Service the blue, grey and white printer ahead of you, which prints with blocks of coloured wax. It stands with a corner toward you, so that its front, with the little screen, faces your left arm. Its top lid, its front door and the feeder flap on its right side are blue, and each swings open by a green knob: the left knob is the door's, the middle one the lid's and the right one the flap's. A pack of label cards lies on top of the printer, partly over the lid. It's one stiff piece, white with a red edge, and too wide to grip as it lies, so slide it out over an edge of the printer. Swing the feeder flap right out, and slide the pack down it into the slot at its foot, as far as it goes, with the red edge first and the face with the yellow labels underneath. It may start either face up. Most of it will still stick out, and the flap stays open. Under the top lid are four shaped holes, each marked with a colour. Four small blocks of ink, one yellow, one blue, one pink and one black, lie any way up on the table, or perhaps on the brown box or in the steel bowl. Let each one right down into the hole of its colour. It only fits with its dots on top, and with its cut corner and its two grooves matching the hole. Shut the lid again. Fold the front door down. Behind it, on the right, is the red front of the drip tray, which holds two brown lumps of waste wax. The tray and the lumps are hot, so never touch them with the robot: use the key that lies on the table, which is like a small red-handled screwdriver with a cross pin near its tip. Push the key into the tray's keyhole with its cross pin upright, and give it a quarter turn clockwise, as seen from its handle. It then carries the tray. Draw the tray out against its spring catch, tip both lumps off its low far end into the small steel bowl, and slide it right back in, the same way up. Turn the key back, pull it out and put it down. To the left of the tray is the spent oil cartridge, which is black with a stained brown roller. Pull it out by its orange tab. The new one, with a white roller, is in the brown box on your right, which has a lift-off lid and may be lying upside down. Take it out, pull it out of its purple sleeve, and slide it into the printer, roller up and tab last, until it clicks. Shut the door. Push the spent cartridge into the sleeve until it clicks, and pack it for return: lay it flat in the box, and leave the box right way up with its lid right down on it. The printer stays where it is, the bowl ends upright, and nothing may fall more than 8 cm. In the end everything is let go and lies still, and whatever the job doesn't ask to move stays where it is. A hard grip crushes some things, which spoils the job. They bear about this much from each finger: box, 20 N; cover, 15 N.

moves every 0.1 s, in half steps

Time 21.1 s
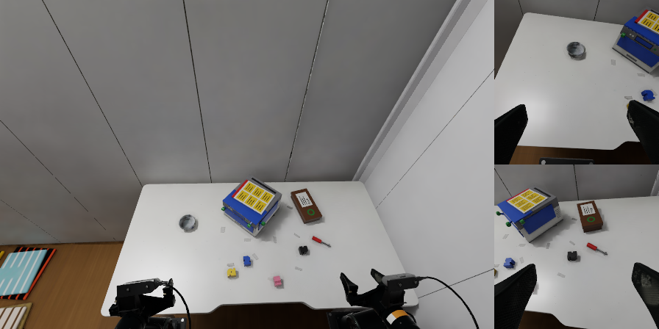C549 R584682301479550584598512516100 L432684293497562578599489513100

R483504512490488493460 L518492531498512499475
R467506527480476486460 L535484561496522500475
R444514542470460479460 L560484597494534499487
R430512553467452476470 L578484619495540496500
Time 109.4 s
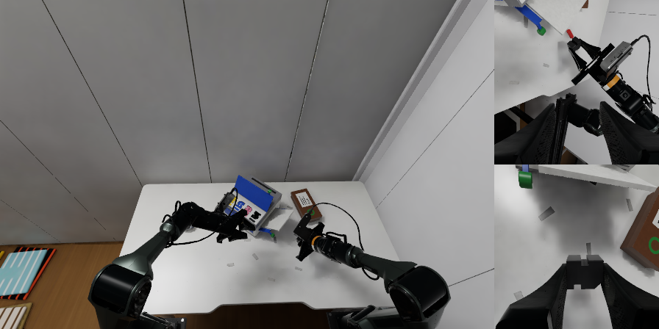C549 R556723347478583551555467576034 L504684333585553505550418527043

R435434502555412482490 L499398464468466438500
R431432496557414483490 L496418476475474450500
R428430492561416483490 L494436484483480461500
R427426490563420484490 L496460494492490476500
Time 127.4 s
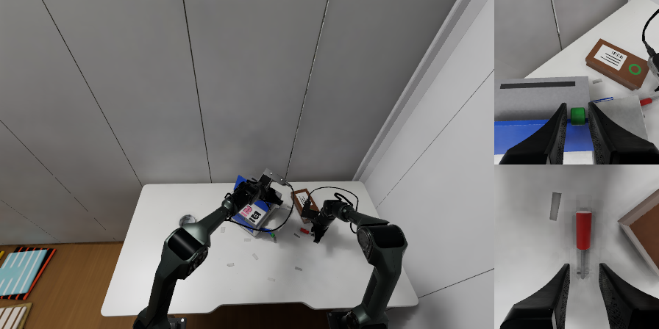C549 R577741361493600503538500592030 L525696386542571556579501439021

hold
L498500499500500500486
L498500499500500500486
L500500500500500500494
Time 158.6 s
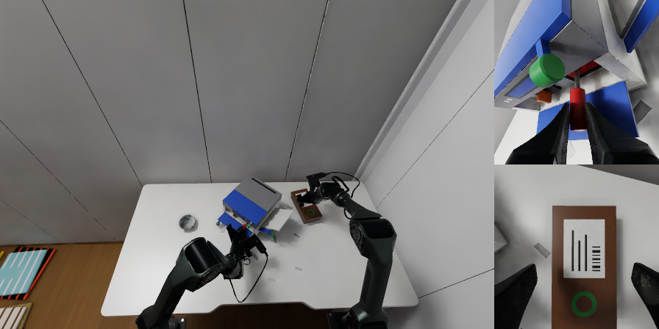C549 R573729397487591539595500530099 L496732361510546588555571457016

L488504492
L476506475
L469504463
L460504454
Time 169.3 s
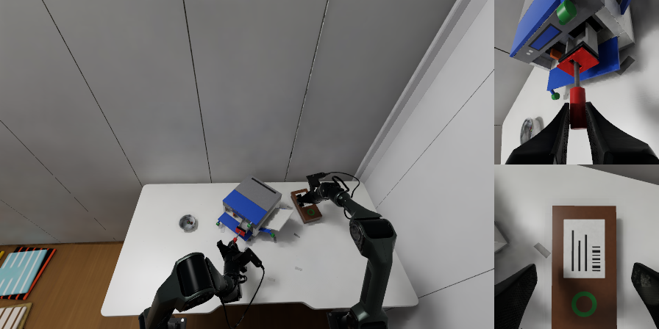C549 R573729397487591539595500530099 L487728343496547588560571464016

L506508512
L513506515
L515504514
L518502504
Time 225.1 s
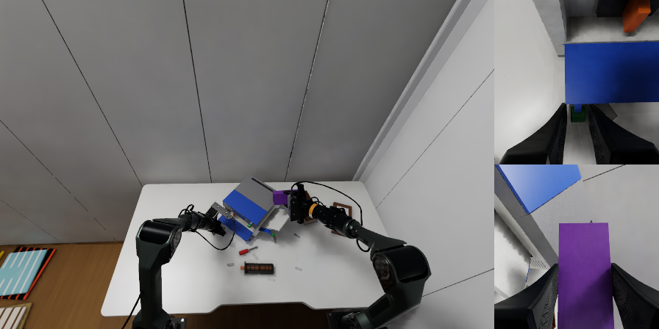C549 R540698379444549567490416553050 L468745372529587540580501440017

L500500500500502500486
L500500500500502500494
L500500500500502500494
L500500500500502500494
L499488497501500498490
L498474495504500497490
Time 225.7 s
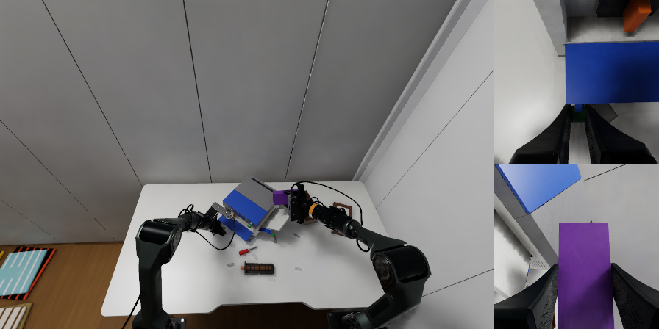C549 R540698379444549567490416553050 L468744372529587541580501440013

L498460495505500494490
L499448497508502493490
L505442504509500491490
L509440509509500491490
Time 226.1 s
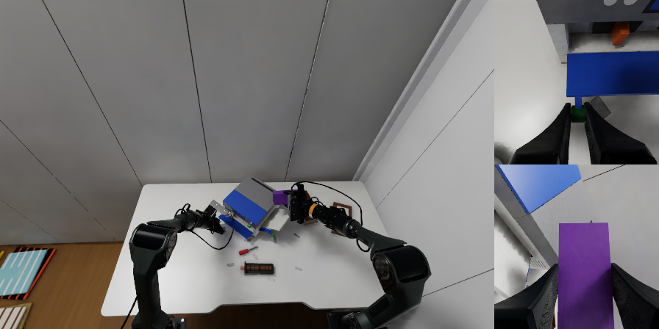C549 R540698379444549567490416553050 L468738372532584543580501440013

L515442516511500492490
L518444522511500492490
L524450529511500492490
L528452534511500492490
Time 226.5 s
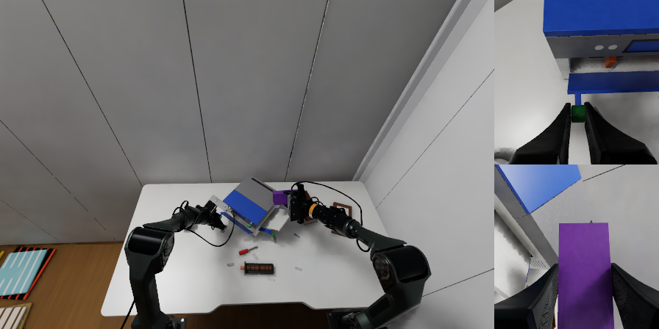C549 R540698379444549567490416553050 L470730375535581547580501440013

L529460536510500494490
L527472535508500493490
L521484526504500495490
L517490519
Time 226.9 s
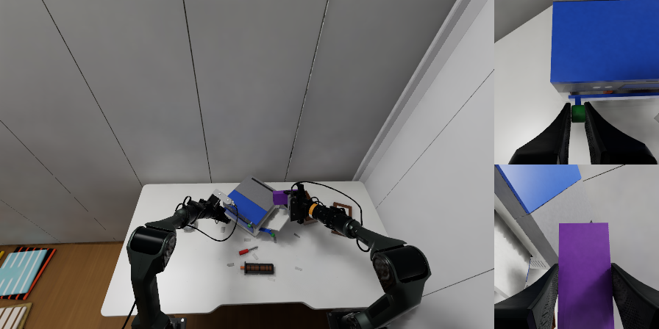C549 R540698379444549567490416553050 L475725380538577551580501440013

L510494511
L504498506
L505498504
L505498504
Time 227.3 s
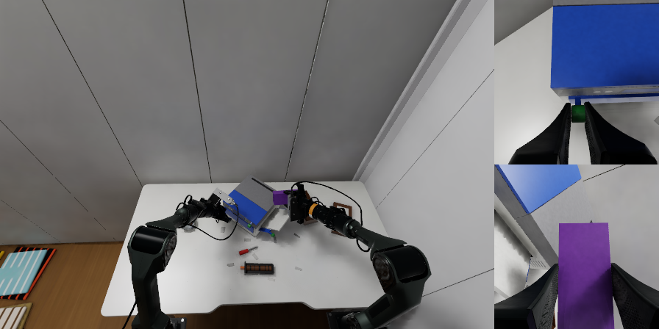C549 R540698379444549567490416553050 L475725381538577551580501440013

L505498504
L505498504
L505498504
L505498504
L505498504503500499514
L505498504503500499509
L503498504501500498516
L500500500501498498510
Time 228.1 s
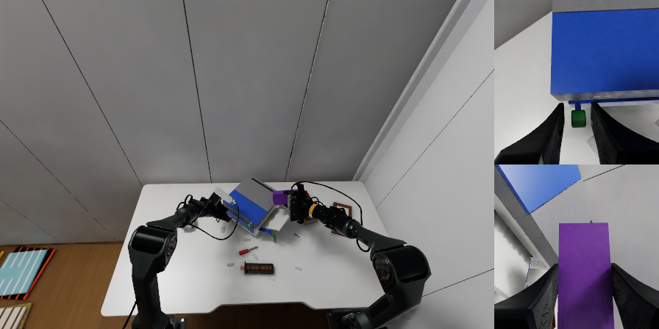C549 R540698379444549567490416553050 L476725381539577551579501439028

L489482486498498499505
L478466472
L472470462499498511500
L470486461499498521500
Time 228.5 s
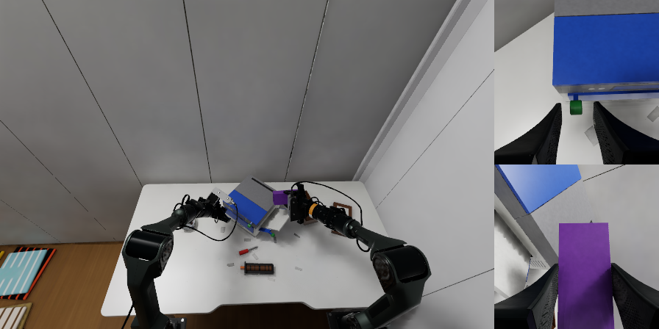C549 R540698379444549567490416553050 L474721378537578551580502439031

L461498466508498535500
L458500471517500544500
L468506469538518545500
L477510469553530543500
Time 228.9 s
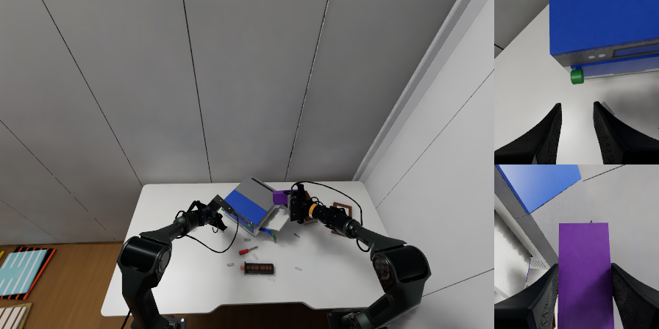C549 R540698379444549567490416553050 L468722372521579558574527438031

L491506478543530530500
L534502456543546507500
L575500432546566493500
L611502398527580471500
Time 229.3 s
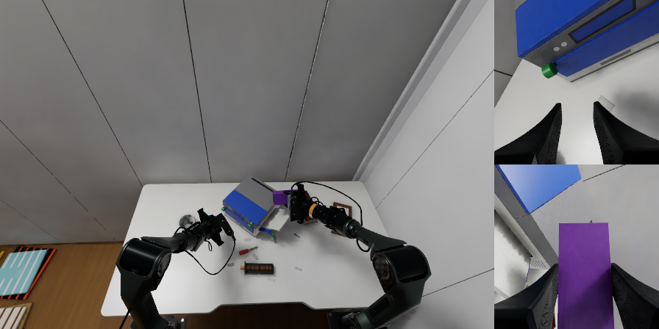C549 R540698379444549567490416553050 L473725364533566568552547429031

L629504378508584455500
L617522358478580449500
L594540341458576453500
L559554344447568463500
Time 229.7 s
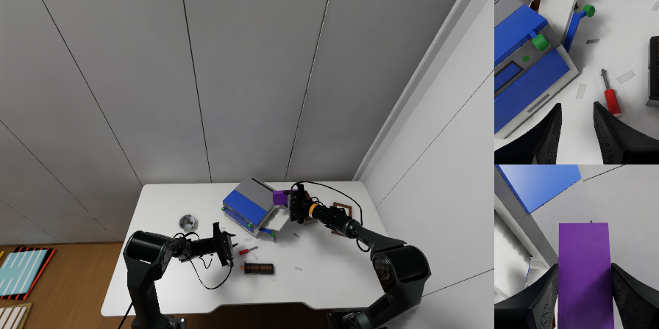C549 R540698379444549567490416553050 L491729343573557538525529408031

L534562354444560473500
L513548384453546482500
L505532411464534487500
L501512447478520490500
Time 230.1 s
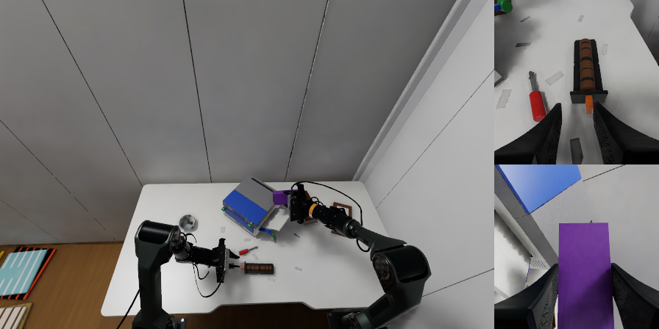C549 R540698379444549567490416553050 L494738325583555504503504400031

L500500471488510492500
L502494487494504495500
L502494492
L500496491
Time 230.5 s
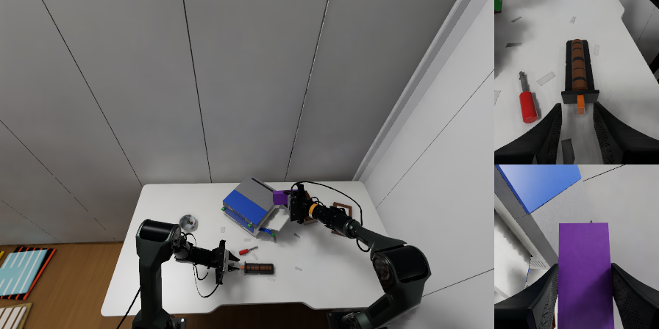C549 R540698379444549567490416553050 L494738324584554501500501400031

L500496491
L499496493
L501498494
L500500496
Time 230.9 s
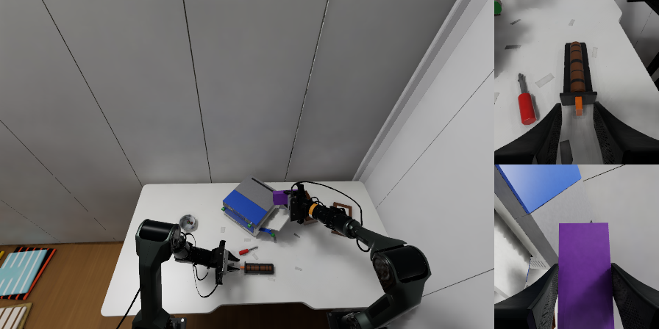C549 R540698379444549567490416553050 L494737323585553500500500400031

hold
hold
L506512496
L512522497
L516530499
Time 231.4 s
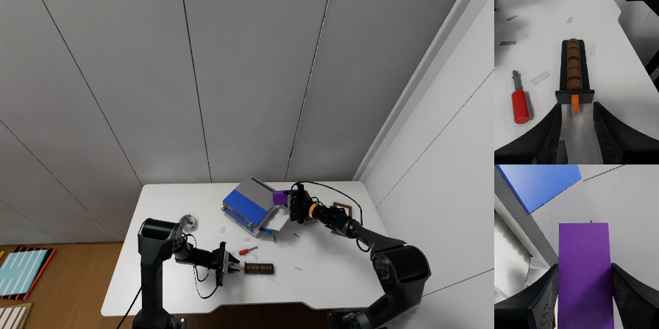C549 R540698379444549567490416553050 L495740322585553499500498400031

L521532503
L519526507
L515520510507498499500
L511510510505498498488
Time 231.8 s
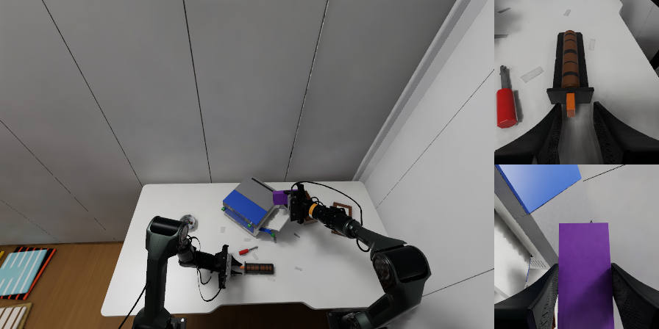C549 R540698379444549567490416553050 L497744321585553499500498400028

L508504511504498500488
L506500510504498500494
L505500509
L505500509
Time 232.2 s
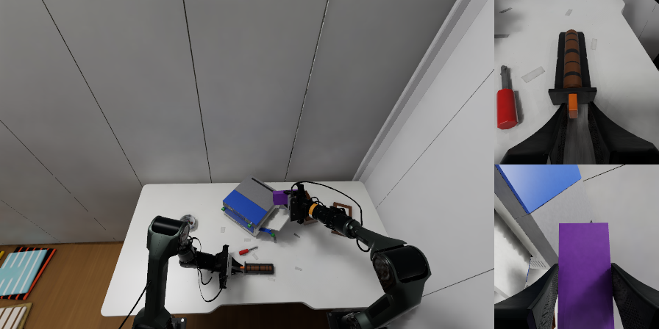C549 R540698379444549567490416553050 L497745322585553500501499400020

L503500508
L502500505503500499494
L502500505502500501494
hold
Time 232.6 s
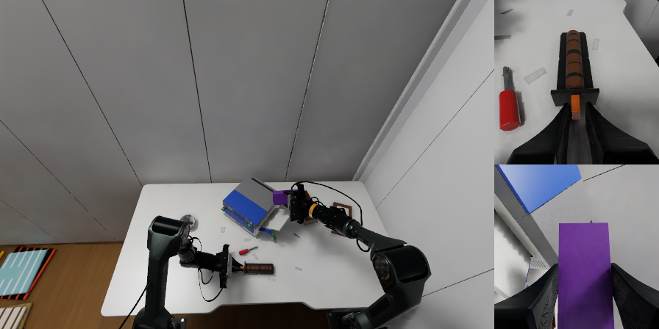C549 R540698379444549567490416553050 L498745322585553501501500400015

hold
hold
hold
L500500500500500500485
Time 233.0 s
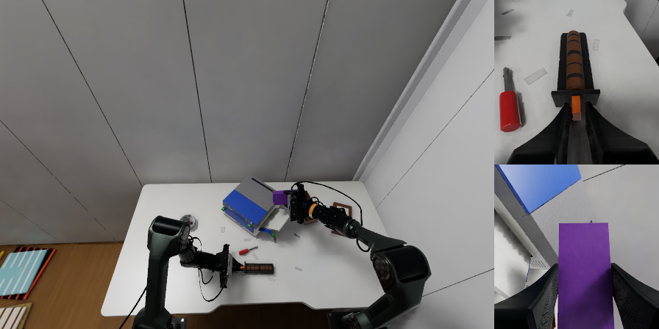C549 R540698379444549567490416553050 L498745322585553501501500400011

L500500500500500500485
L500500500500500500493
L498500499500500500493
L498500499500500500493
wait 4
R523494502503502499490 L507464503508504493493
R549486504505504498490 L516428508517508484493
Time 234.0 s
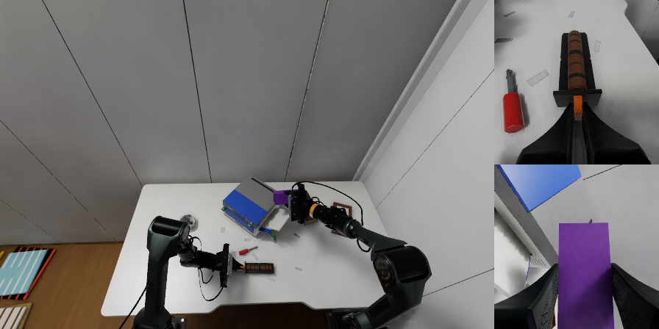C549 R542698379445549567490416553050 L498743323585552502500503400008

R568480502505504498490 L520392536538508481493
R572478499507502499490 L522372560553506481493
R555482495 L520368578563502488493
R541486493504498500490 L516368592571498492493
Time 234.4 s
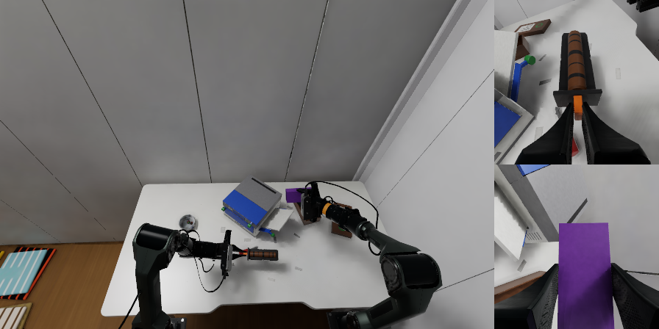C549 R554695380448548571491414551050 L501724333589543512498531405008

R520492492 L515374607572490497493
R505494494 L515382612572486499493
R497496496 L518396624568482502493
R495496496 L521406632565480502493
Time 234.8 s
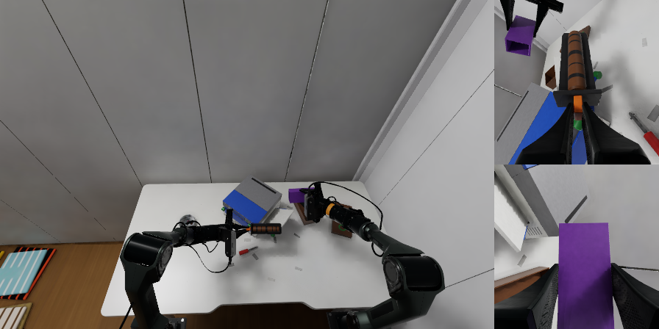C549 R556695380448548571490414550050 L504706352587535534503566425008

R496496498 L522424630558478503493
R496496498 L521438623551478504493
R496498498 L516460596536482504493
L514472573527484504493
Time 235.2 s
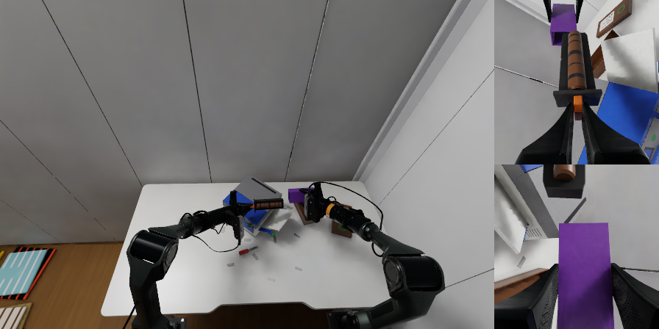C549 R555694379447547570490414550050 L506698370582526551508584446008

L509482542515490501493
L508486521507496499493
L505490509
L505490504
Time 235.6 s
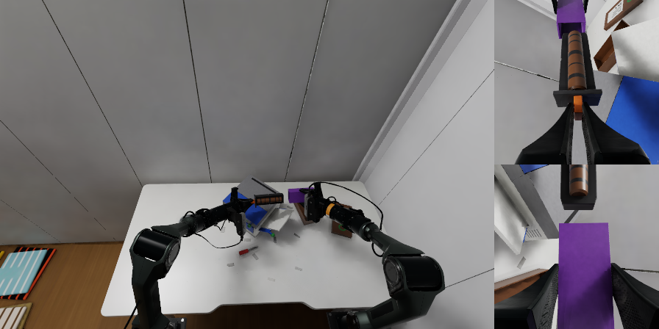C549 R555694379446547570490414550050 L507697373580524555508586450008

L505492504
L505492504
L504492502
L504494502
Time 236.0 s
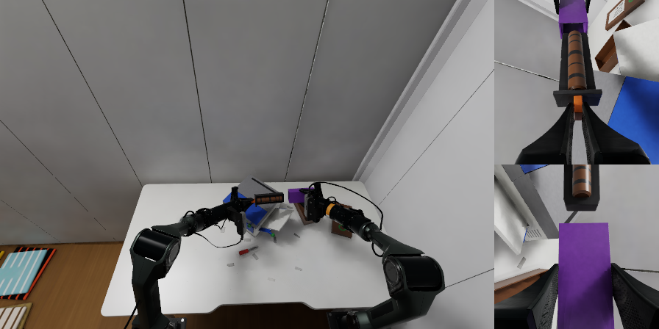C549 R555694379446547570490414550050 L507696374580524555508586450008

L502496501
hold
hold
hold
L505502503503502499493
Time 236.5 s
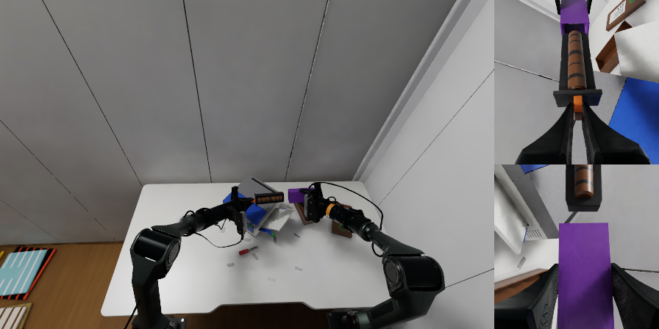C549 R555694379447547570490414550050 L507696374580524555509586450008

L508504506504504497493
L511506510506506496493
L511504510507508495493
L510504511509508495493
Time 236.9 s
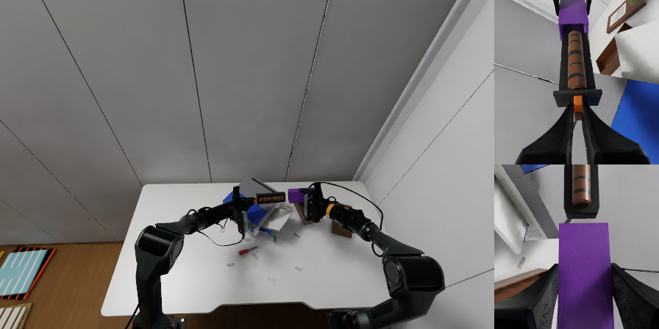C549 R555694379447547570490414550050 L509698376582521553509587451008

L508504511509508495493
L504502506508506497493
L501500503505504498493
L506496501
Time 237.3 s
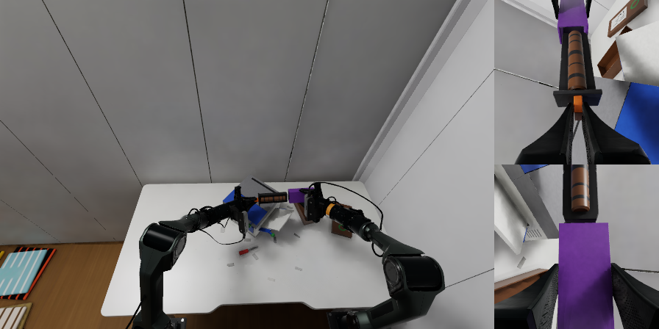C549 R555694379447547570490414550050 L511698376584518551510587452008

L513496502
L516496503
L523496502
L515502505
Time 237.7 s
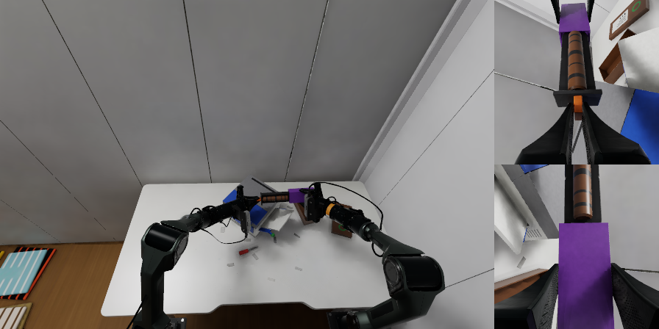C549 R555694379447547570490414550050 L514697377585517550510588453008

L506504510
L500508513
L497508516
L504504511
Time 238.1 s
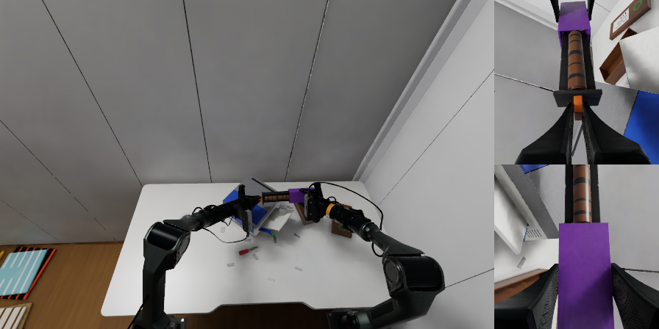C549 R555694379447547570490414550050 L515698378585517550510588454008

L509502509
L513500504
L514500502
L514500502
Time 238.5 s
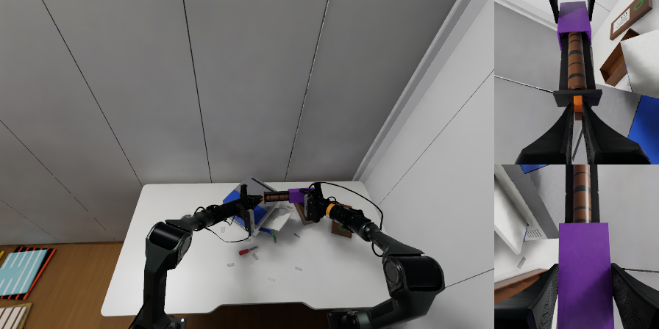C549 R555694379447547570490414550050 L517698378585517550509588454008

L513500502
L508500502
hold
hold
